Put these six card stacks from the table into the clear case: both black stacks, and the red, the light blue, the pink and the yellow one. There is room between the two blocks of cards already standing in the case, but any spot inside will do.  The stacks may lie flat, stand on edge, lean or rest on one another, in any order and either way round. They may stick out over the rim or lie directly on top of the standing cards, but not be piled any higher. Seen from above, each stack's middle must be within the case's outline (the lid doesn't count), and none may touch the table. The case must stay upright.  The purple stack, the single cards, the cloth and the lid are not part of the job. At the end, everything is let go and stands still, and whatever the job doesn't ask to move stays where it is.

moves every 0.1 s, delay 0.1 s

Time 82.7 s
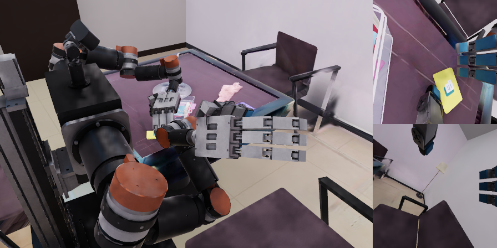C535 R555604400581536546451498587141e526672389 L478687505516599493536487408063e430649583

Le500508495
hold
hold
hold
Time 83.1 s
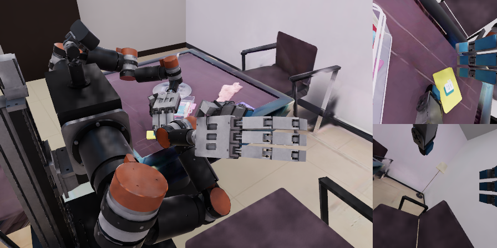C535 R555604400581536546451498587141e526672389 L478687505515599493536488408063e430651582

L501500500501501500500
hold
hold
Le498506500
Le498506500
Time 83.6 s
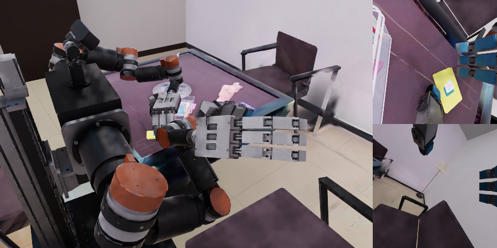C535 R555604400581536546451498587141e526672389 L478687505515599494535489407063e430651581

hold
L500500500500499500495
L500500500500499500495
L500501500500500500494
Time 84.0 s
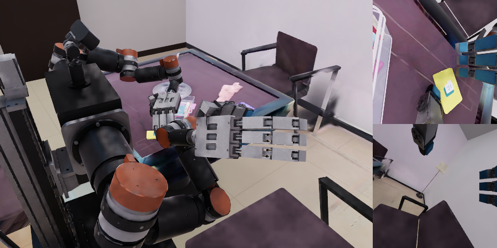C535 R555604400581536546451498587141e526672389 L478687505515599494536488407057e430652581

L500501500500500500494e499510496
L500501500500500500494e498512496
L500501499499500500494
L500501500501500500495
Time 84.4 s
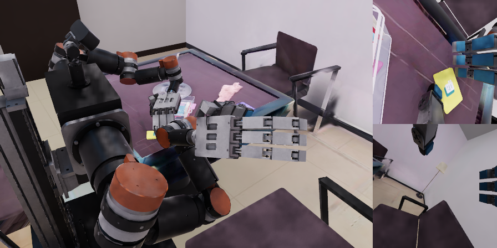C535 R555604400581536546451498587141e526672389 L478688505515599493535488407045e430654580

L500501500502499500493
L500500500502499500493
L500500501502500500493e500506496
L500496500e500506495
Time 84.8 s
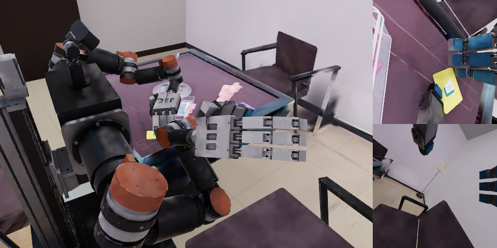C535 R555604400581536546451498587141e526672389 L478688505515599496536491407028e430654579

L500491498
L500486500
L501483500
L501490500
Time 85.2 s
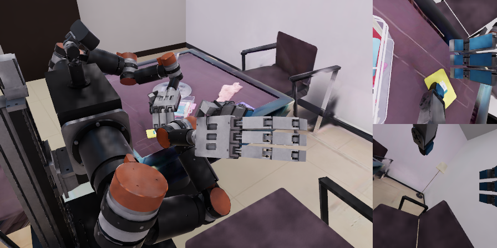C535 R555604400581536546451498587141e526672389 L478683505515599496536491407029e430655579

L500498500e499505498
Le499506498
hold
hold
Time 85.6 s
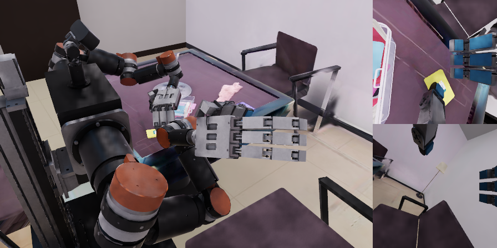C535 R555604400581536546451498587141e526672389 L478682505515599496536491407029e431655578

hold
hold
hold
hold
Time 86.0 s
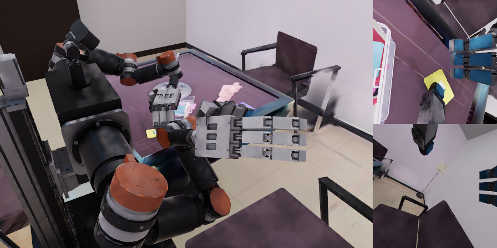C535 R555604400581536546451498587141e526672389 L478682505515599496536491407029e430655579

L500500502500499500535
L499500503499499500535
L499500505499498500513
L499501507499497500500
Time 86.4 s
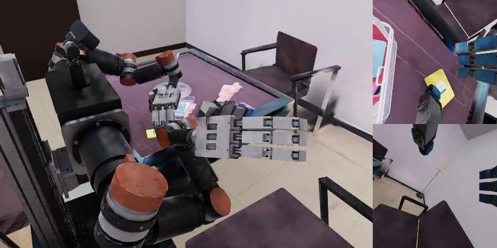C535 R555604400581536546451498587141e526672389 L478682506515599496538490408061e429657580

L499502507498497500500e492514505
L499502507498497500500e492514503
L499508504
L499514502
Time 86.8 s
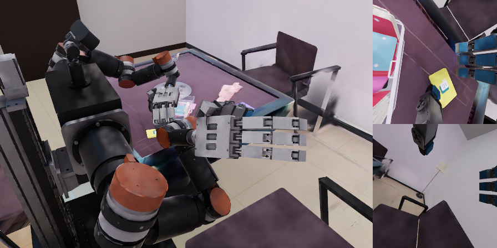C535 R555604400581536546451498587141e526672389 L477683509516599494541488410061e427660582

L499511500
L500507500
L500505500
L500503500
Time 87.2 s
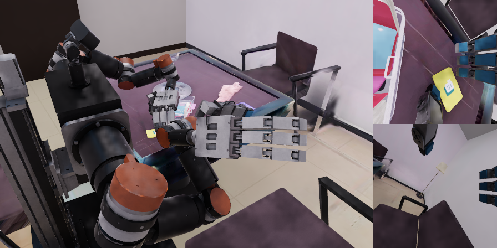C535 R555604400581536546451498587141e526672389 L477687509516599494541488410061e426662582

hold
hold
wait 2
L500500500500500499495
L500499500500500499495
